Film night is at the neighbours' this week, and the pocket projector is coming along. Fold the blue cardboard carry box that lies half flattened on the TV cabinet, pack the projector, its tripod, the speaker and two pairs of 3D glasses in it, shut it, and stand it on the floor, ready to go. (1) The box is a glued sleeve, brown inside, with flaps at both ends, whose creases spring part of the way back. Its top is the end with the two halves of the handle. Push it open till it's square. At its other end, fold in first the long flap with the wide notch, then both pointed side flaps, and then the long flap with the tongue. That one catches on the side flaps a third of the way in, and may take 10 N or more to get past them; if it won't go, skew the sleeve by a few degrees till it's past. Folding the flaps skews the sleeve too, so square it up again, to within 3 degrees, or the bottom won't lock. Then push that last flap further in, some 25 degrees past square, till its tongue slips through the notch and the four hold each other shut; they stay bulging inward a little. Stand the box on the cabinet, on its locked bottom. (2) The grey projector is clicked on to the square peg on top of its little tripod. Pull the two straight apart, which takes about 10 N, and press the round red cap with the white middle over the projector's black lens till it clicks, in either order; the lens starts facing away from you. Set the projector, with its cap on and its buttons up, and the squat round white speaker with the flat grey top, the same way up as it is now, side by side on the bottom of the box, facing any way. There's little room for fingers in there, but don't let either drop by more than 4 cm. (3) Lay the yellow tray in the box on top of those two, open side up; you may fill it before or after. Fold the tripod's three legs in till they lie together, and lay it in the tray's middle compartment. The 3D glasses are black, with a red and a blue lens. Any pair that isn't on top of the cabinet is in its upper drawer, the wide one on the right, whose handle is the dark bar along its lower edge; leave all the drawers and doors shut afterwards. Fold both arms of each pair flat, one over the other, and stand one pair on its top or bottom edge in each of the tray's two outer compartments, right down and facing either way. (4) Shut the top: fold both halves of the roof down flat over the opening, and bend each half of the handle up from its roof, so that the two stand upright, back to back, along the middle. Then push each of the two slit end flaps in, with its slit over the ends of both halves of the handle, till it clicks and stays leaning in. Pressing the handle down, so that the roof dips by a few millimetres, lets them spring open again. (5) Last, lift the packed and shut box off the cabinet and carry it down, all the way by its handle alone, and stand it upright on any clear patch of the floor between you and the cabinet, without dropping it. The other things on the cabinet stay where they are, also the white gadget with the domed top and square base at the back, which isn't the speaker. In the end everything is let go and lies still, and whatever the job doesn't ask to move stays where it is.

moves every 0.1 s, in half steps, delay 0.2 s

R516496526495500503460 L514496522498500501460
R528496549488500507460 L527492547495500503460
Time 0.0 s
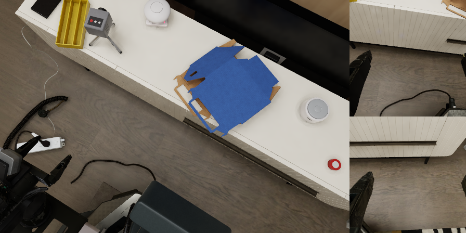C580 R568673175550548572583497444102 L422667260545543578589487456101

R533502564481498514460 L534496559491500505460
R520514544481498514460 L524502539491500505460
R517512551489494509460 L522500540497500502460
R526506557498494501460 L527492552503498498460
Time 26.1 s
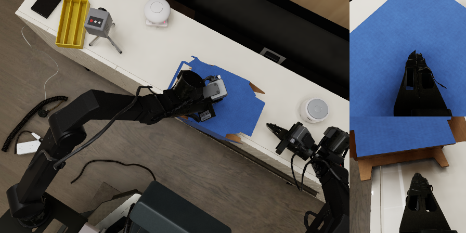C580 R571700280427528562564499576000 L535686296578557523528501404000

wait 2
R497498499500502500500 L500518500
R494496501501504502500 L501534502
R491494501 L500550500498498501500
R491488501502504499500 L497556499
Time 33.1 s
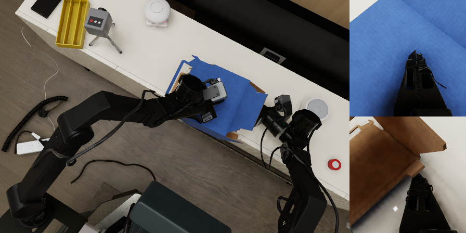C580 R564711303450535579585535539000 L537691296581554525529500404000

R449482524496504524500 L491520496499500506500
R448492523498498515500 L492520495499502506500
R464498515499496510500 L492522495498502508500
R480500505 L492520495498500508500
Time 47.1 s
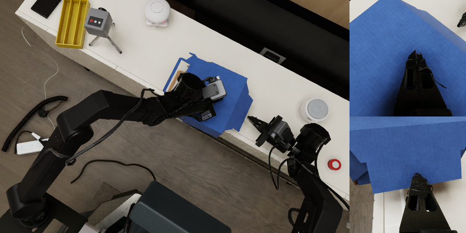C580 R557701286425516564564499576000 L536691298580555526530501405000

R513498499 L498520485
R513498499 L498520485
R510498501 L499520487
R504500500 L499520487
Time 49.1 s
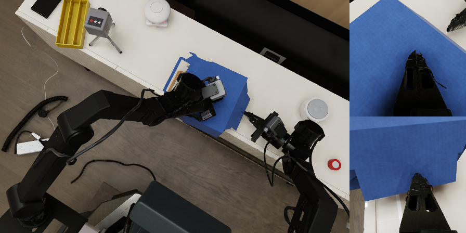C580 R555703290429521567568496573000 L537691298580553526530501405000

R446514515501496506500 L497528483497502507500
R444508516501496506500 L497528483497504507500
R447502514500496504500 L497528483496504505500
R450498514 L497528483494504506500
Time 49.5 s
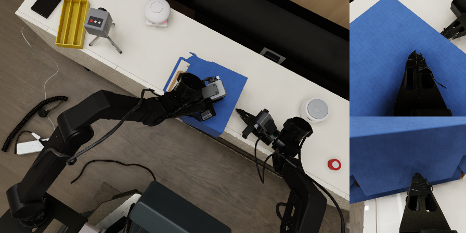C580 R548706294429519567568498573000 L537691298580554526530501405000

R443492514500494504500 L497528480494504506500
R438490514500494504500 L499528479495504508500
R446492507502492503500 L498528478495504508500
R454494502502492503500 L498528478494504506500
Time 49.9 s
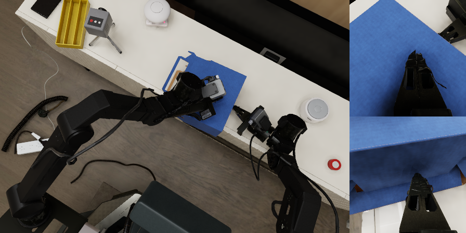C580 R545705296430519568569498572000 L536691299580553527531502405000

R466496498500492504500 L500528477494504506500
R470498497500494504500 L500528477494504506500
R488496488502494503500 L500528477494504506500
R506494480502494503500 L500528477494504506500
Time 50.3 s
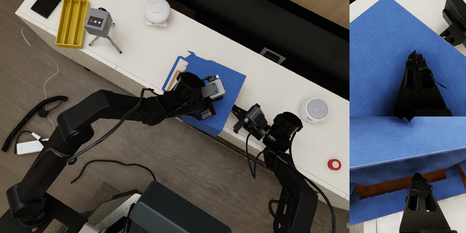C580 R542705298429519568569498572000 L536691299580554527531502405000

R508494483 L498528478494504506500
R526492489 L498528478494504506500
R533490489 L500528477494504506500
R537492487 L500528477494504506500
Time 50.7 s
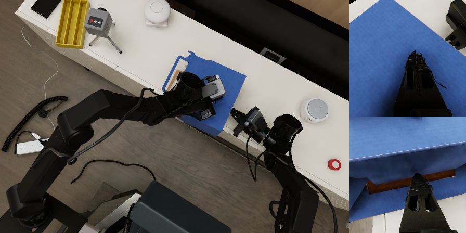C580 R542705294427518566567500575000 L536691299580554527531502405000

R529492494 L500528477494504506500
R525494494 L500528477494504506500
R520494495 L498528478495504508500
R522496494 L498528478497504507500
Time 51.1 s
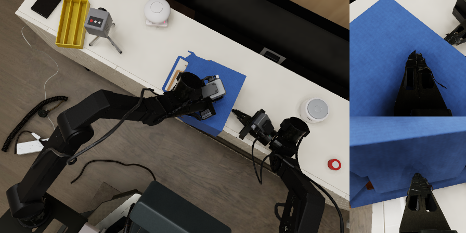C580 R546704292427517566567499575000 L536691299580554527531501405000

R524498493 L498528478494504506500
R524498493 L498528478494506506500
R524500493 L498528478494506506500
R518500496 L498528478495504508500
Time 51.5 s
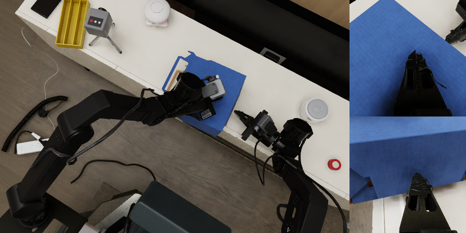C580 R548703291426517565566499575000 L536691299580553527531502405000

R515500498 L498528478495504508500
R511500498 L498528478494504506500
R509500499 L498528478494504506500
R509500499 L498528478495506508500
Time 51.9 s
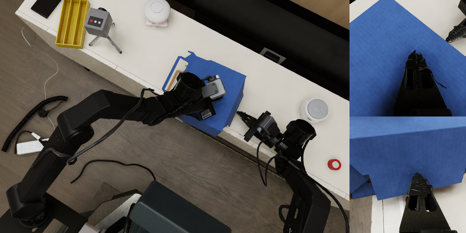C580 R549703291426517566566498575000 L536691299580553527531502405000

R509500499 L498528478495506508500
R506502499 L498528478494504506500
R504502500 L498528478494504506500
L498528478494504506500
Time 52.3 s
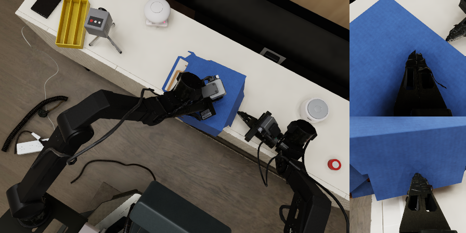C580 R550703291427517566567498575000 L536691299580554527531502405000

L498528478494504506500
L498528478494504506500
L498528478494504506500
L498528478494504506500
L498528478495504508500
L499528475495506508500
L497528472494504506500
L496528470494504506500
L493528469495504508500
L492530468495506508500
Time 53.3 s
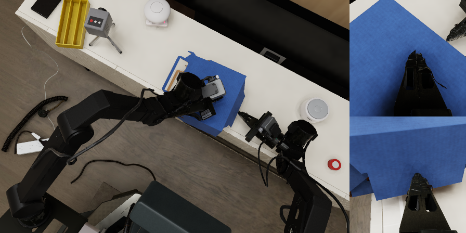C580 R551703290427517566567498574000 L536691299580553527531502405000

L492528468495506508500
R487506506498496501500 L495528468494506506500
R474512511498492501500 L494528471494506509500
R463516516499490503500 L495530473494506509500
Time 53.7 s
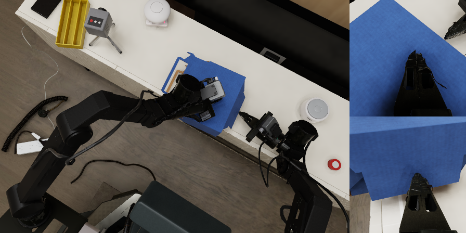C580 R551703291427517566567498574000 L536691298580553528531502405000

R455520514499488503500 L496528474494506509500
R453518515499492503500 L496528474495506508500
R455512514497494502500 L496528474495506508500
R463510509 L496528474495504508500
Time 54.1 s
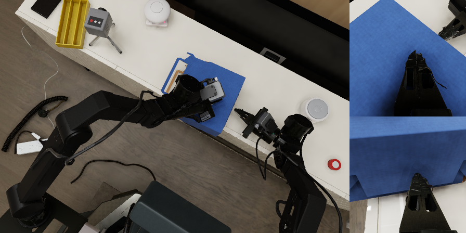C580 R547704294424517563563497577000 L536691297580553527531502405000

R460504508499494503500 L498528473494504506500
R458500507499494503500 L498528473494506506500
R455500507499494503500 L498528473493506507500
R460498504499494503500 L498528473494506509500
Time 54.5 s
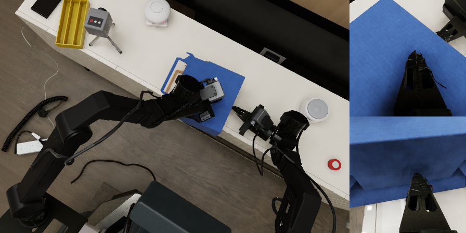C580 R545705295424518562563498578000 L536691297580553528532502405000

R462498502499492503500 L498528473494506509500
R466498502499492503500 L499528475494506506500
R463494504500492504500 L499530475494506506500
R463492504500494504500 L499528475494506506500
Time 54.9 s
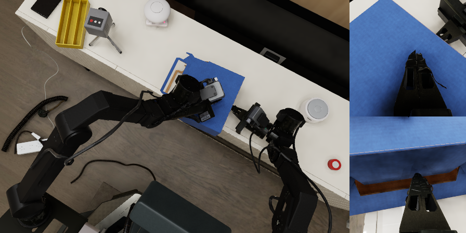C580 R542705297423519561562498578000 L536691297580553528531502405000

R469494503499494503500 L499528475494504506500
R475496501 L499528475494504506500
R479494501 L499528475494506506500
R478494499 L499528475494506506500
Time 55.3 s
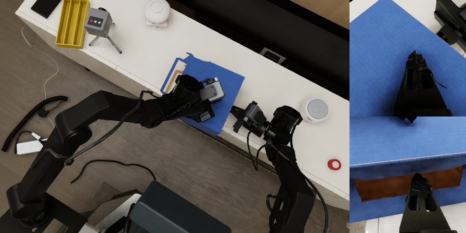C580 R540705297422519560561499579000 L536691297580553528531502405000

R480494498 L499528475494506506500
R480494498 L499528475495506508500
R483494499 L499530475495504508500
R488496500 L499528475494506506500
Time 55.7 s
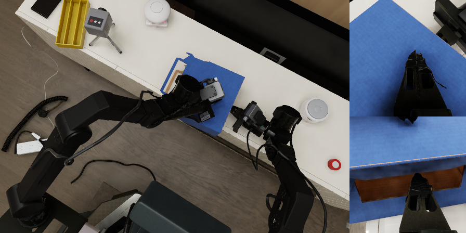C580 R539705297422519560561499580000 L536691297580553528531502405000

R497498499 L499528475494506506500
L499528475494506506500
L497528476495504508500
L499528475495504508500
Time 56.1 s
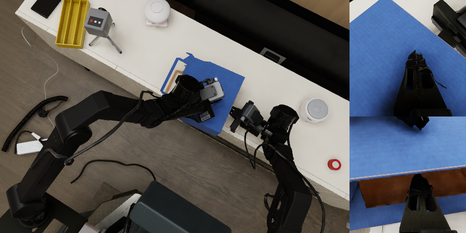C580 R537705297421518558559500581000 L536691297580553528531502405000

L499528475494506506500
L499528475494506506500
L499528475494506506500
R510500496 L499528475494506506500
R517500494 L497528476494504506500
R525500491 L497528476494504506500
R531498493 L499530475494506506500
R535500492 L499528475494506506500
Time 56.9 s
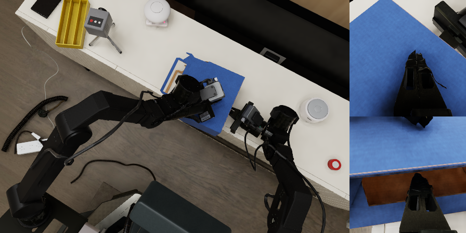C580 R537705296420517557558500581000 L536691297580553528532502405000

R535500492 L497528476495506508500
R535500492499506498500 L497530476495506508500
R535500492499506498500 L499528475494506506500
R543494490499506498500 L499528475494504506500
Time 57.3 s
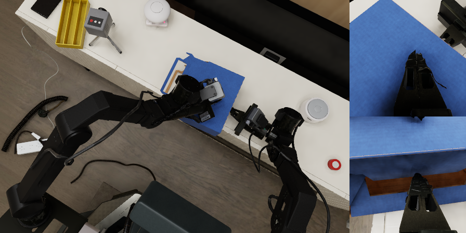C580 R540705295420517557558500582000 L536691297580553528532502405000

R547492488499508498500 L497528476495504508500
R547490488501508497500 L499528475494506506500
R535494492501508497500 L499528475494506506500
R532498495498508497500 L499528475494506506500
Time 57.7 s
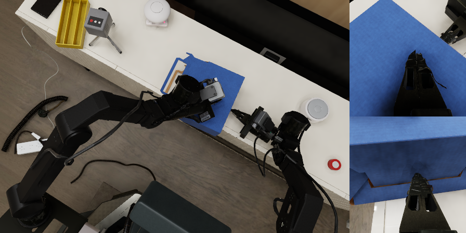C580 R545704292421516559559500581000 L536691297580553528531502405000

R529500494496506498500 L497530476495506508500
R531500493497506499500 L497528476495504508500
R534500493499506498500 L499528475494504506500
R531502493498508497500 L499528475494506506500
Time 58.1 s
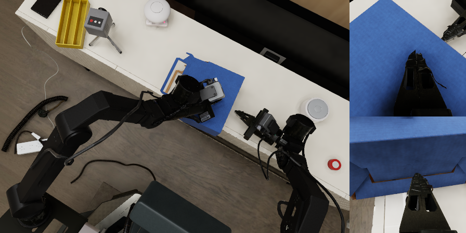C580 R548702291422516560561499579000 L536691297580553528531502405000

R531502493498508497500 L499528475494506506500
R527500495498506497500 L499528475494506506500
R522502498 L497528476495504508500
R519502500 L497528476495504508500
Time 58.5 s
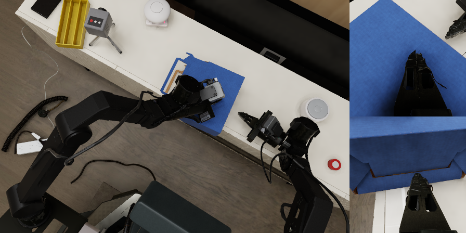C580 R550702290423516561562499579000 L536691297580553528531502405000

R516504499 L499528475494506506500
R516506499 L499528475494506506500
R516506499 L499528475494506506500
R516506499 L497528476494504506500
R512504500 L497528476495504508500
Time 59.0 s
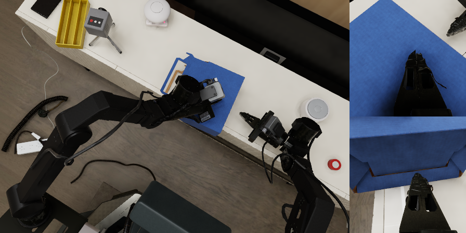C580 R551702289423516562562499578000 L536691297580553528531502405000

R507502500 L497528476493506507500
L499528475493506507500
L497528476494506506500
L497528476495504508500
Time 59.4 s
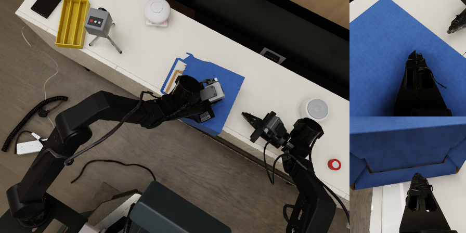C580 R553702289424517563563499577000 L536691297580553528531502405000

L497530476495504508500
L497528476494506506500
L497500480494506506500
L498474485494506506500
L486454492487500501500
L478432506480494491500
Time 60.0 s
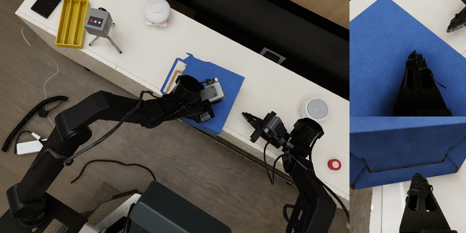C580 R553702289424517563563499577000 L535691296579555526530501405000

L468426520476488480500
L461422536475484471500
L460420538476482468540
L461416540477480467540
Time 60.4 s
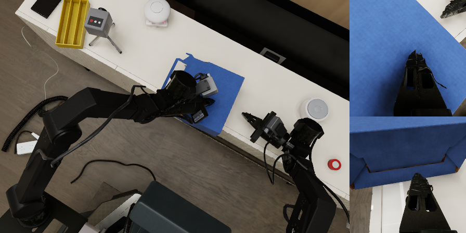C580 R553702289424517563563499577000 L528691295577561517534482408000

L462418537477482467540
L459420537478482469520
L456428536478482469507
L456428536480482468500
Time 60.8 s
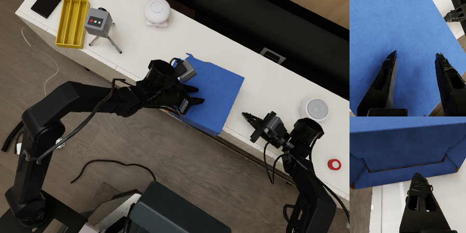C580 R553702289424517563563499577000 L518687299582555513542456421046

L454436535479482470500
L453442534479484470500
L450448533481484469500
L447454535481482469500
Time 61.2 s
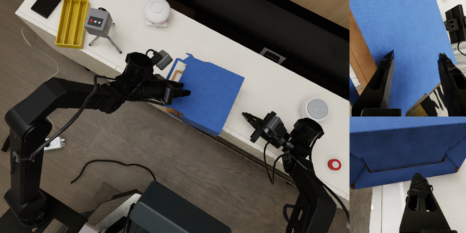C580 R553702289424517563563499577000 L508684303587548512545434440049

L445458534482484471500
L446462531483484473500
L446466531482484474500
L445472529482486474500
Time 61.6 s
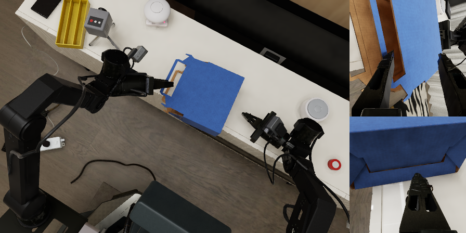C580 R553702289424517563563499577000 L496684308591538514541416463049

L461488529487488475500
L480498524495492480500
L493500516498496485500
L507492512506500487500
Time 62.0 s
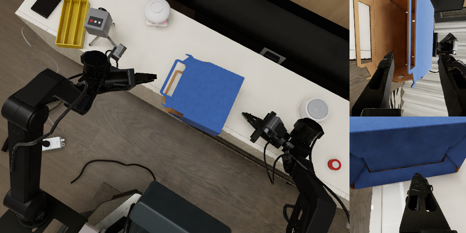C580 R553702289424517563563499577000 L485688312594531517533407486049

L518482510514502489500
L524476509515504491500
L524472509515504491500
L527464509517504490500
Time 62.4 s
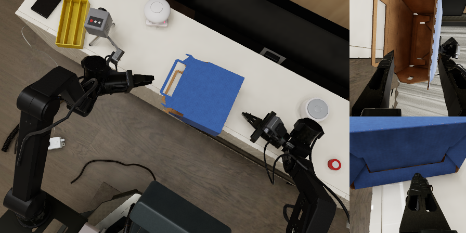C580 R553702289424517563563499577000 L483695313594530518532405493049

L526464508517504490500
L526464508515506491500
L527464509517506490500
L526460508516504488500
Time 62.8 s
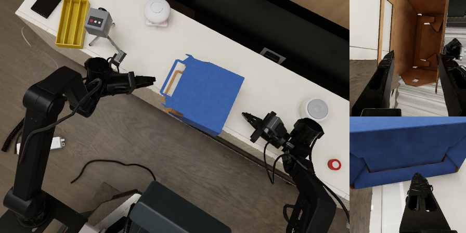C580 R553702289424517563563499577000 L484698313593531519532406494049

L523458507516504488500
L521452508515504491500
L520450506515504491500
L521448508515504491500
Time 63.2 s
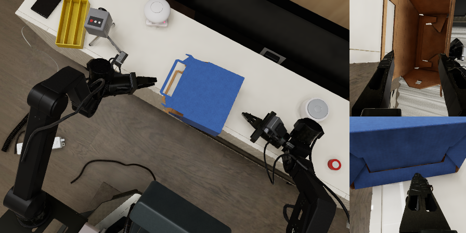C580 R553702289424517563563499577000 L485700314594530518532405493049

L521448508517506490500
L516458507514504492500
L507476503507502496500
L504490500
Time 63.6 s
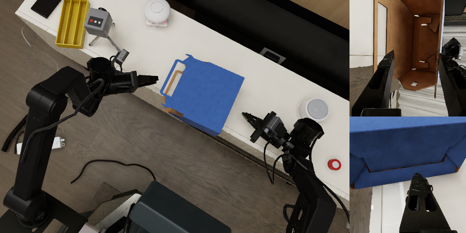C580 R553702289424517563563499577000 L486697314594527519530405489049

L503496501
hold
hold
hold
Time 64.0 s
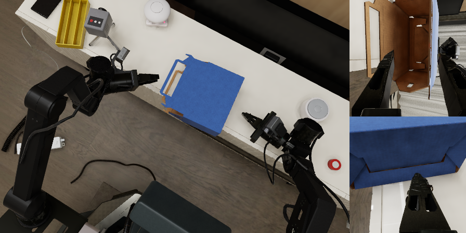C580 R553702289424517563563499577000 L487695315595526519528405487049

hold
L515494502
L534488505502502499500
L528488504
L528492507
L526498508
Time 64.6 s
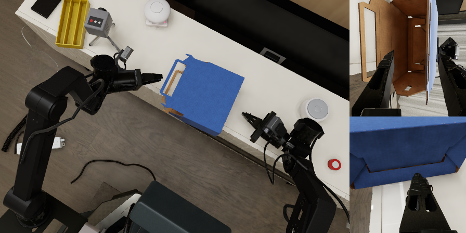C580 R553702289424517563563499577000 L491694315595525517528405486049

L529498506
L518500503
L514502503
L514506503
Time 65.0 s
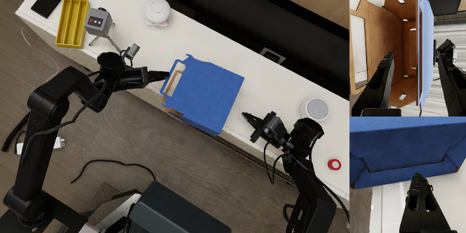C580 R553702289424517563563499577000 L496692316595524517527405485049

L515506502
L515506502
L515506502
L515504502
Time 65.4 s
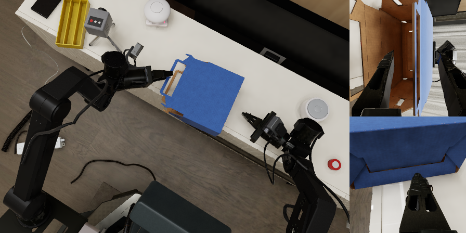C580 R553702289424517563563499577000 L498692316595524517527405485049

L508504502500500500460
L503504501500500500460
L500506500498500501464
L498506501498498501483
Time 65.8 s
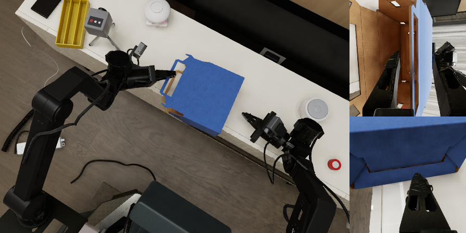C580 R553702289424517563563499577000 L501692317596524517527405485027

L499504503
L500504500
L500504500
hold
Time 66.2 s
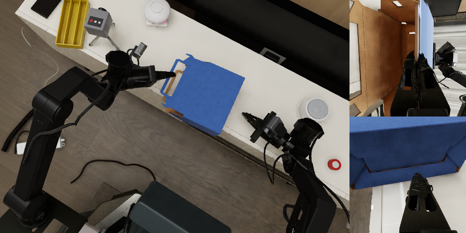C580 R553702289424517563563499577000 L501692317595524517527405485004

hold
hold
hold
R510486475 L504484495507500512497
R521474450 L509466492513502525497
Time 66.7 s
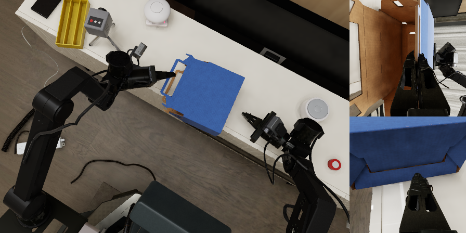C580 R553702289424517563563499577000 L501692317595525518527405486004

R524470455 L510456489510502520497
R511466453506504487500 L514442492513502520497
R493468443511504472500 L513448490516502530500
R471472438511504468500 L513442487515504533500
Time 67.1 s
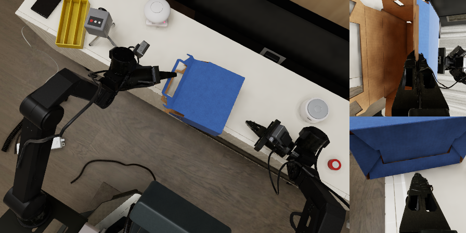C580 R556701282425519563564499577000 L501689316591537520541411480002

R460472450512506467500 L514432492520506528500
R449474456513504464540 L507442496519506531498
R447478455513502464540 L503448498517506532498
R447480455514502466540 L503448501519506531498
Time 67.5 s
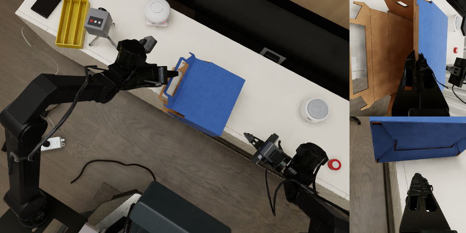C580 R553699273432530567565481574000 L503683314581553524558424471002

R448480457514504466521 L501448502521506530498
R445484461513504464508 L499450503520510528498
R442484467514502466500 L498452504520512528498
R440486476512502467500 L495456508521516527498
